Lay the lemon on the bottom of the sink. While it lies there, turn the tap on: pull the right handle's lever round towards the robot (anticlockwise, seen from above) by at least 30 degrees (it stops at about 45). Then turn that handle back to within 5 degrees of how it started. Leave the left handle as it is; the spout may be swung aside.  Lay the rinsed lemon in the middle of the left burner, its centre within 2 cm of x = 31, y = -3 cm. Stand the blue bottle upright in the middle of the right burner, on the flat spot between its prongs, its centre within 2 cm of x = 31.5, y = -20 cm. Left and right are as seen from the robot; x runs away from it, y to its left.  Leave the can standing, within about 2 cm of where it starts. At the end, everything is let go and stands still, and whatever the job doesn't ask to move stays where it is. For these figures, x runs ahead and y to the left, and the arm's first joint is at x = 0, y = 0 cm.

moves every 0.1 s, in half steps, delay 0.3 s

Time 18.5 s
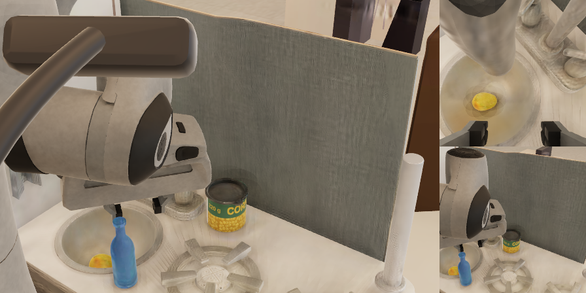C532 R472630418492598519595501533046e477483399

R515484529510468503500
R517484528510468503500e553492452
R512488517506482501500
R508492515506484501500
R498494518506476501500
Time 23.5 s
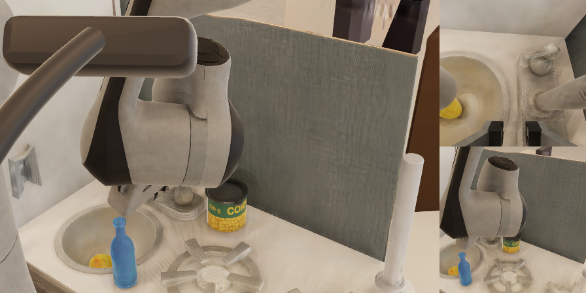C532 R476633434474592529559491580019e498491390

R514476484494500497500
R526488477494500497500
R527498475494500497500
R524502477
R511500491
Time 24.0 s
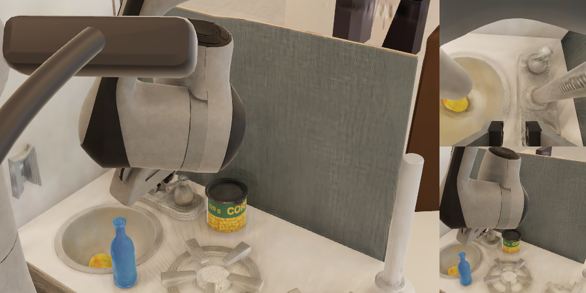C532 R478628432476593527559492581019e499486385

R504506498498500498500
R502514498
R504518498496500498500
R504512500
R502510500
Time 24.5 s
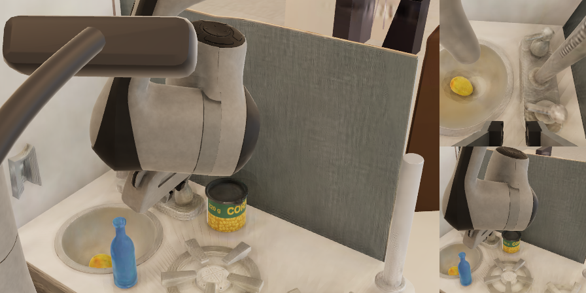C532 R483629428477594524559494581019e501486381

R500510502
R498516502
R498514504
R500508502
hold
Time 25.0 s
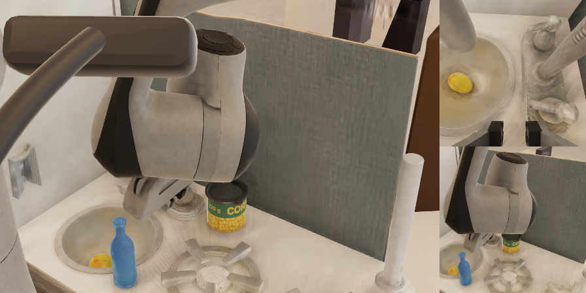C532 R483633428477595522559495581019e501488384

hold
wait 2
R493500507
R485500512
R481500512
R487500509
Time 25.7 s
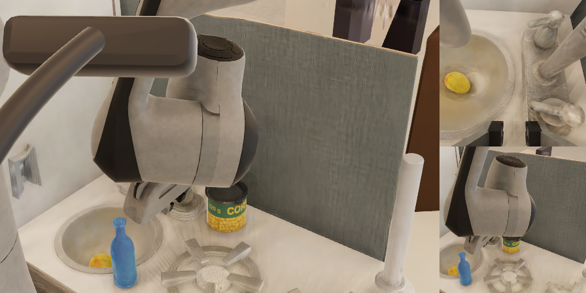C532 R483634428478595522559495581019e501489386

R491500507
R491500507
R491500507
R493500509
R497500508
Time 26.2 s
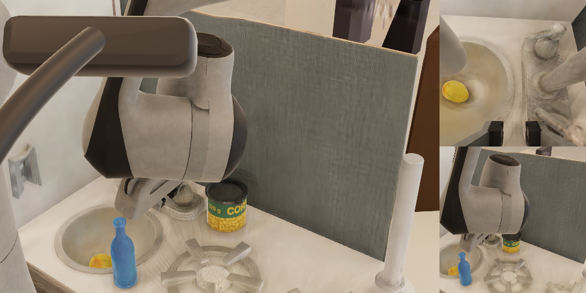C532 R479634431478595522558495581019e498489388

R499500506
hold
hold
hold
R501484492498508500500
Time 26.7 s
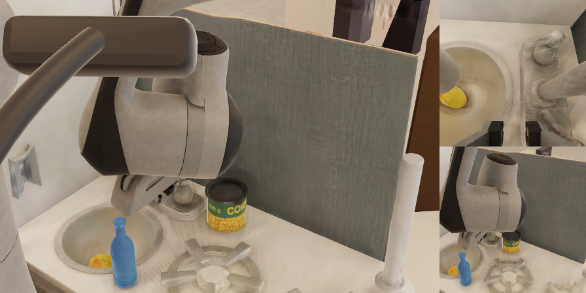C532 R478634432478595523558494581019e496489389

R502466484496514498500
R500454478494522497500
R496458478490532497500
R488480479490534499500
R487492475492532499500
R488508467492532497500
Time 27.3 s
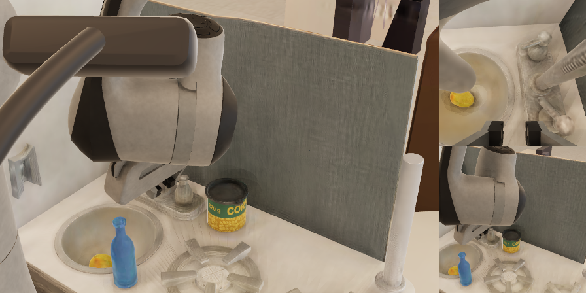C532 R478628429481596522570497572019e492483388

R488514465492532497500
R483518472492532497500
R483522474492534497500
R479522476492534497500
R474522481492532497500
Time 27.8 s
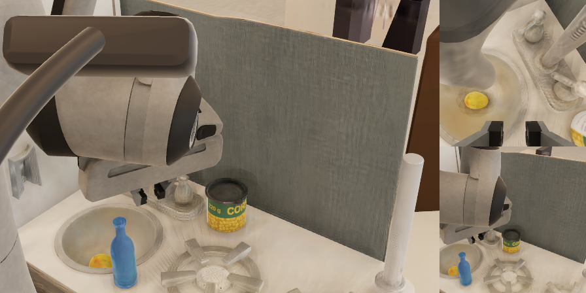C532 R475628422489598517589502547019e481480394

R472520487492532497500
R471520491492534497500
R465520496492534499500
R464522498492532499500
R468524502492532499500
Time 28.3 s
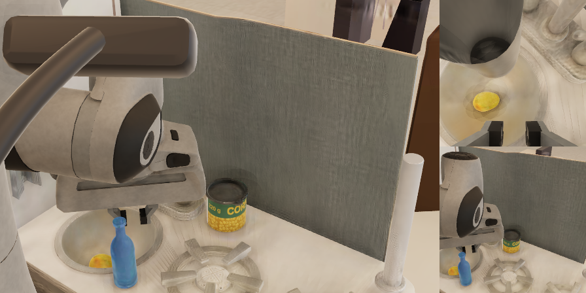C532 R469634417496599511599503516019e472485403

R472524503492528497500
R478516502494518499500
R488516501496514498500
R496516500498512500500
R496518500498510500500
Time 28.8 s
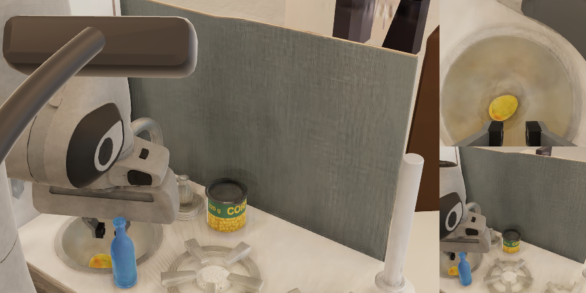C532 R460640416499600504599501487019e463489408

R492514501498508500500
R494512501498508498500
R496512502498508498500
R494514503498508498500
R496508500498506500500
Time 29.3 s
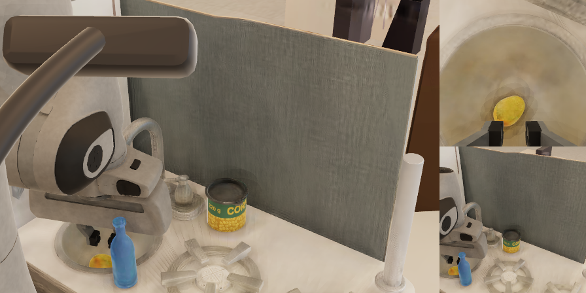C532 R458644416500600502597501477019e461493411

hold
hold
hold
hold
R498504502500506500529
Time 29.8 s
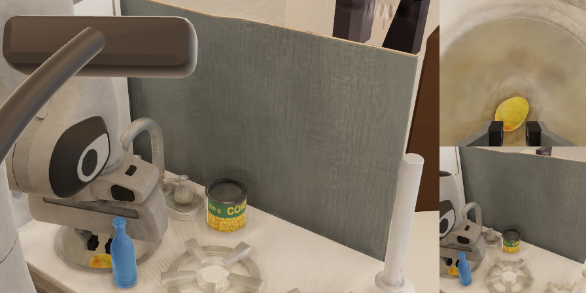C532 R457646416500600500596500472019e459495412

R496508502500510500529
R496522502500508500516
R498528500
R500528500500504500500
R500520500
R500514502
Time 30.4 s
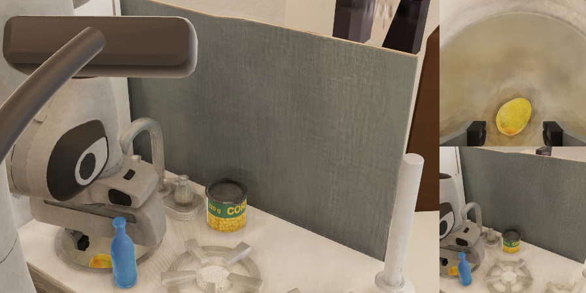C532 R457649417500600500595500468049e460497413

R500514502502502500500
R500516502
R500518500500504500500
R500512500
R500506502
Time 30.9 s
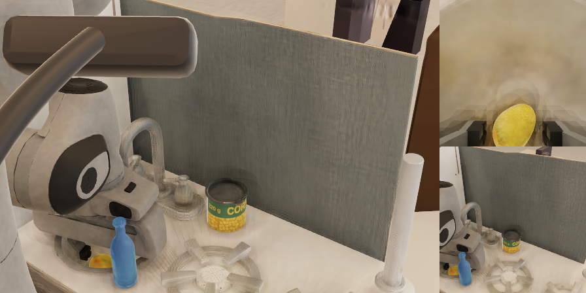C532 R457653417500600500594500466049e460502415

hold
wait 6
R498502500500500500495
R498502500500500500495
R500502498500500500495
R500502498500500500495
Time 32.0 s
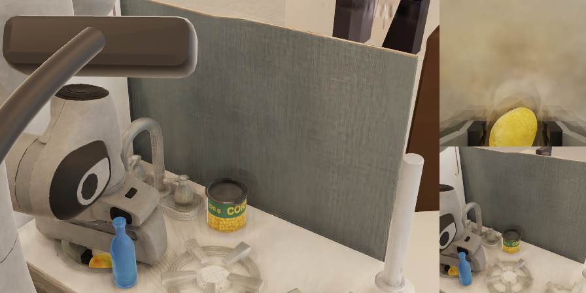C532 R457655417500600500593500464049e461504415

R500502498500500500495
R500502498500500500495
R500502498500500500495
R500500498500500500495
R500502498500500500508
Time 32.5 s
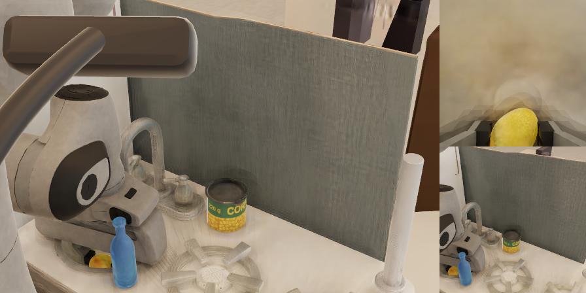C532 R457655417500600500593500464036e461504415

hold
hold
hold
hold
hold
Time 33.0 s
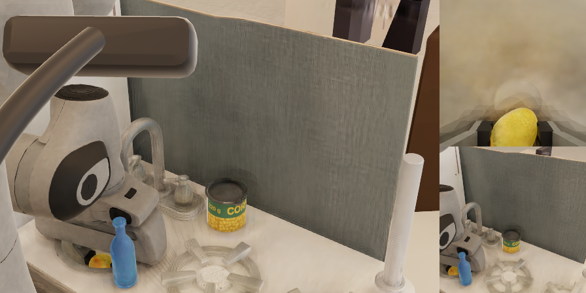C532 R457655417500600500593500464035e461503415

R498474496
R497448494
R524416483
R551408472500504500500
R578418461
R582430461500504502500
R573452466500504500500
R559468471500504500500
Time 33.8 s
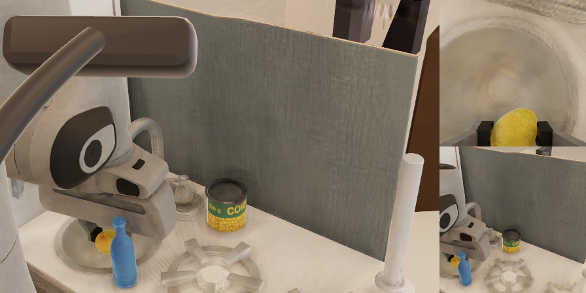C532 R463640413501600500593500463035e464489408

R555478472
R536484482
R542492479500502500500
R546502477
R557504474500504500500
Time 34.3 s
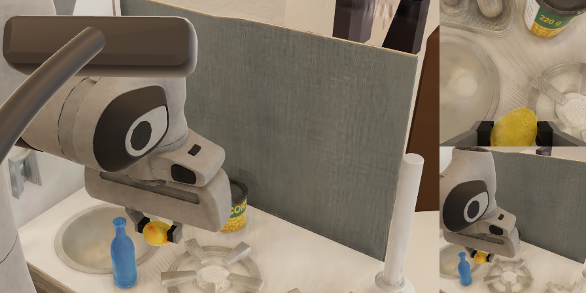C532 R481630405500600500591500459035e476478396

R546502479
R527510487
R515520492
R515524494
R517518492
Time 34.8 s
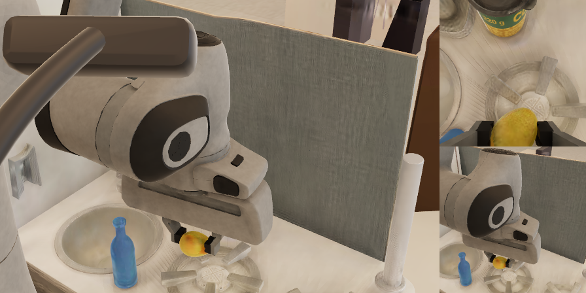C532 R493631400500600500590500457035e485478390

R513510494
R510508495
R508508497
R510508495
R511508495500502500500
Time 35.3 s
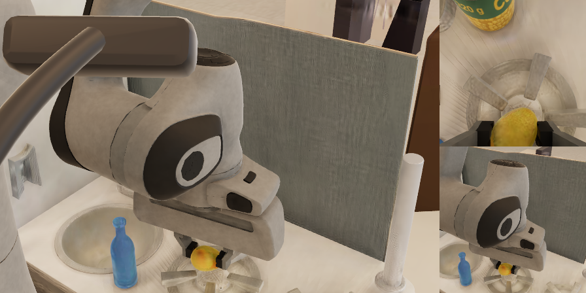C532 R496635398500600500590500457035e489483391

R508506495
R504502498
hold
hold
hold
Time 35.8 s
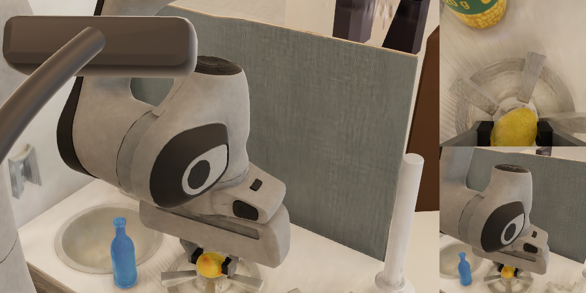C532 R498637398500600500590500456035e491485391

hold
hold
hold
hold
R502502498500500500516
R502502498500500500516
R502500498500500500510
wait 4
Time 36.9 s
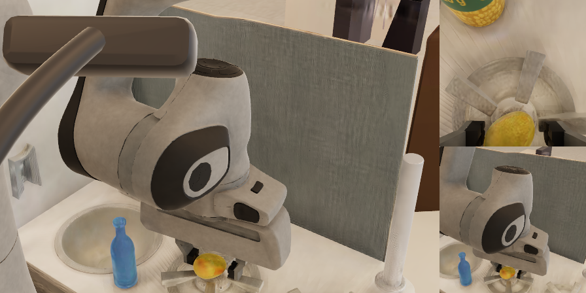C532 R498638397500600500590500456051e491485391

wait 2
R500478500
R500456500
R488426499496500502500
R478414500490500505500
R452420503485500508500
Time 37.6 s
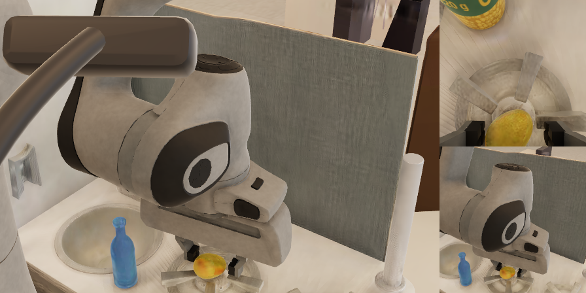C532 R498635397500600500590500456051e489482390

R436430505481500508500
R428462504487500506500
R436482503494502503500
R445496498
R470496501
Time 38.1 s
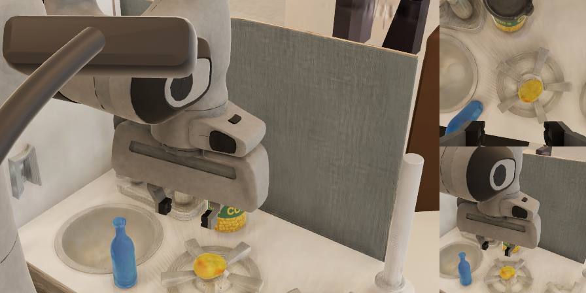C532 R488616398495599489590500457051e473462378

R472496505
R472500503
R468502502
R474500503
R482500502
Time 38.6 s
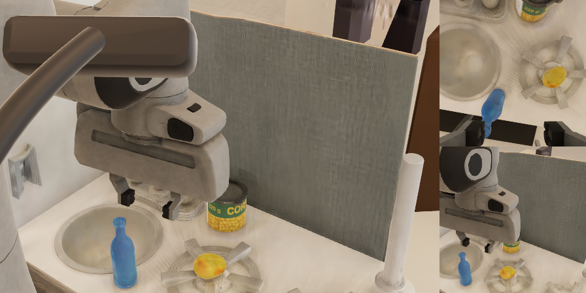C532 R477614398494599488590500456051e466459377

R484500502
R484500502
R484500502
R484500502
R488500501
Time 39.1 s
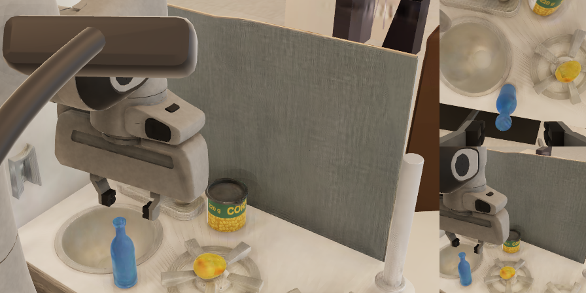C532 R471614398494599488590500456051e464459378

R494500501
hold
hold
hold
R498512500500500500496
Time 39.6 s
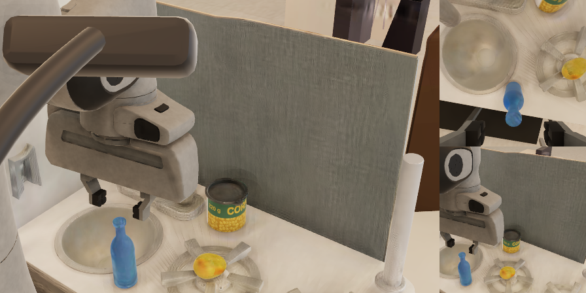C532 R469614398494599488590500456051e463459379

R498522500
R498520500
R500516500
R500514500
R500518498
R500520500
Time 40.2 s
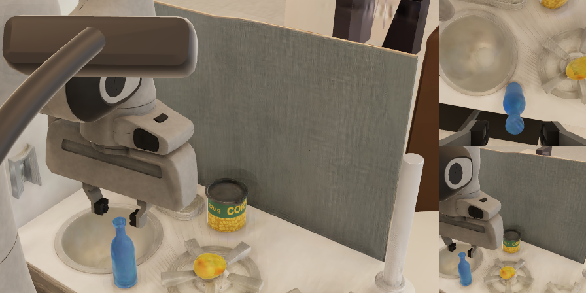C532 R468617398494599488590500456044e464462383

R500516500
R500516498
R500512498
R502506500
hold
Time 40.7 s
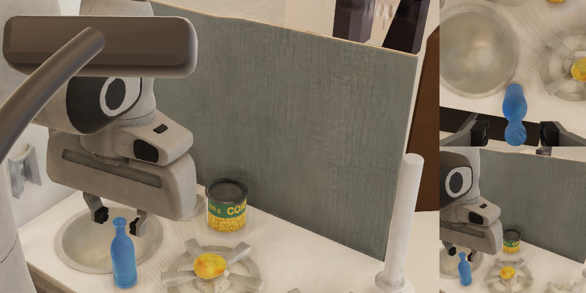C532 R468621398494599488590500456044e466465387

hold
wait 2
R500502500498498500495
R500502500498500500495
R500502502500500500494
R500502500500500500494
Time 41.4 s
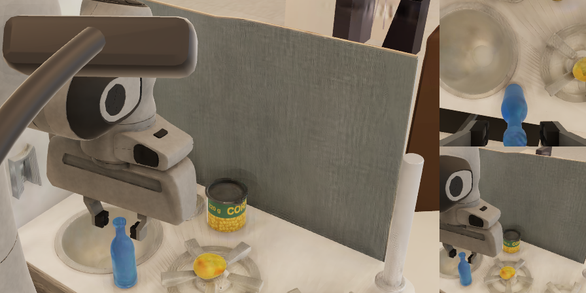C532 R468622398494599488590500456044e467466388

R500502500500500500494
R500500500500500500494
R500500500500500500494
R500500500500500500494
R500500500500500500494
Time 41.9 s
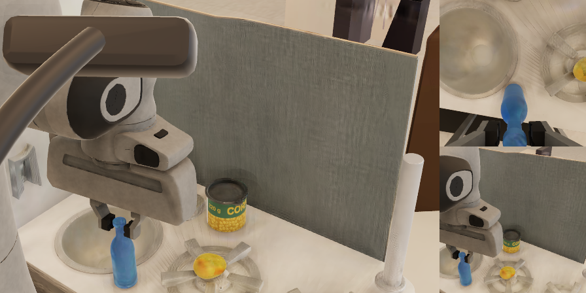C532 R468622398494599487590500456026e466467389

R500500500500500500494
R500500500500500500494
R500500500500500500495
R500500500500500500495
R502472498500500500495
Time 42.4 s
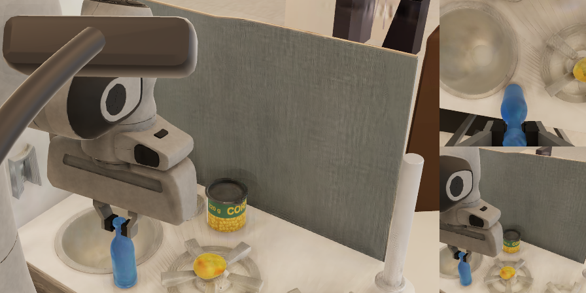C532 R468622398494599487590500456016e466466388

R502446498500500500507
R524446479
R546470463
R563490453
R538492476
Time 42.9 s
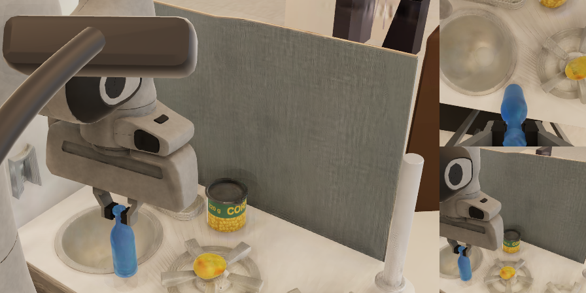C532 R469616398494599488590500456015e464461382

R532494478
R541500469
R564502457
R543500471
R538502482
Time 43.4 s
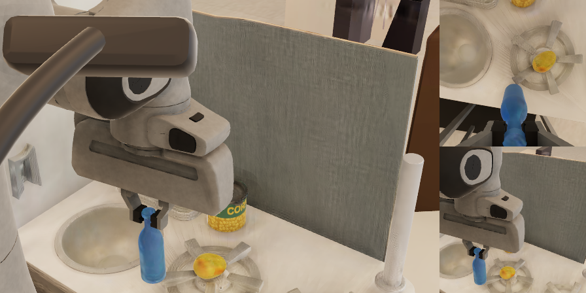C532 R480613389494599487590500456015e467457374

R546502481
R569504468
R546502477
R541502485
R549502489
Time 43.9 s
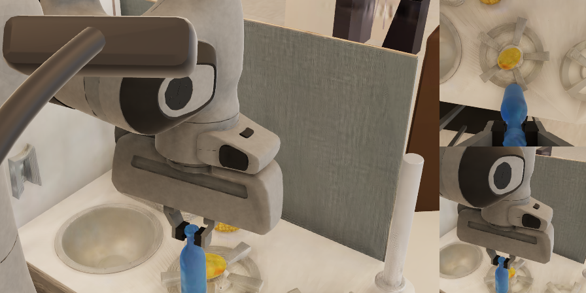C532 R494613381494599488590500456015e474458370

R574504478
R550502482
R542502493
R550502498
R569504490
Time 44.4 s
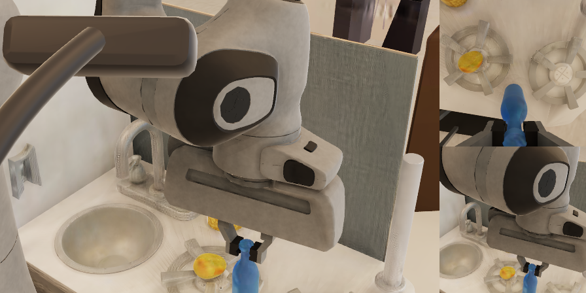C532 R509614376494599488590500456015e481459366

R549504489
R532502496
R528500503
R536500498
R528502495
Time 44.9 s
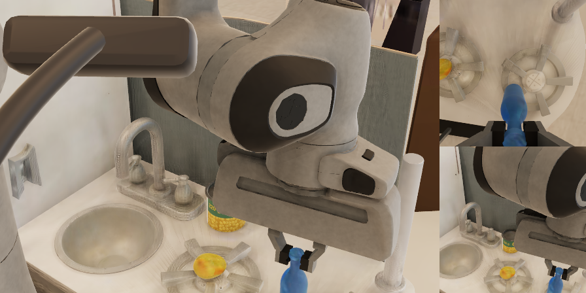C532 R522614374494599487590500456015e486461364

R518502500
R514502500
R516502500
R514502498
R514500500
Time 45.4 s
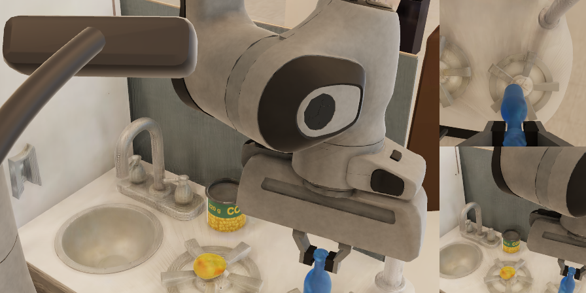C532 R529614373494599487590499456015e488462363

R512500501
R508500501
hold
hold
hold
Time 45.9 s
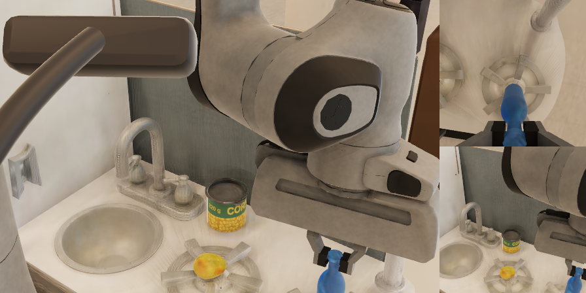C532 R532614373494599487590499456015e489463362

hold
hold
hold
hold
R500508500
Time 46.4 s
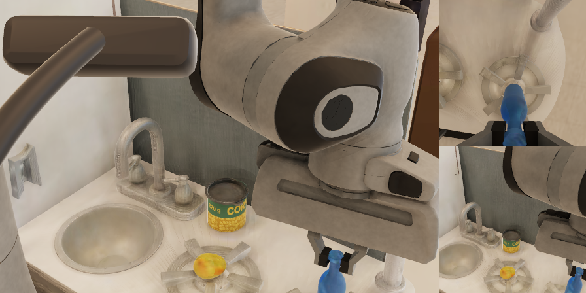C532 R532614373494599487590500456015e490463362

R500514498
R500518498
R500510500
R500508502
R500510502
R500514500
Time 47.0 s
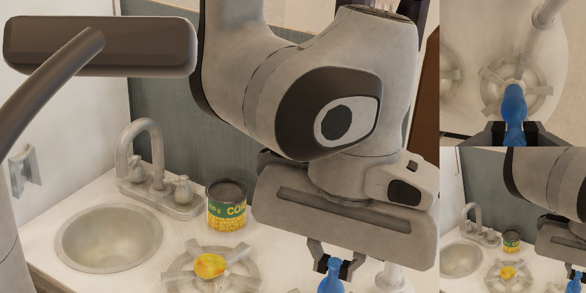C532 R532617372494599487590500456015e492465363

R502510500
hold
hold
hold
hold
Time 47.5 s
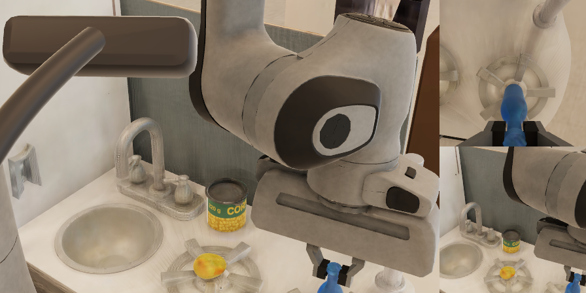C532 R532619372494599487590500456015e493466364

R500500500500500500532
R500500500500500500532
R500500500500500500520
hold
hold
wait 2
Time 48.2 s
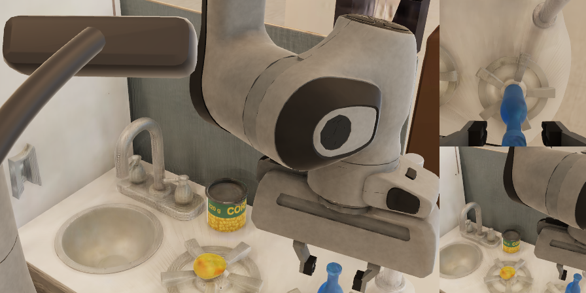C532 R532619372494599487590500456047e493466364

R500480502
R501460506
R501432508
R501418510
R500450504
R498486500
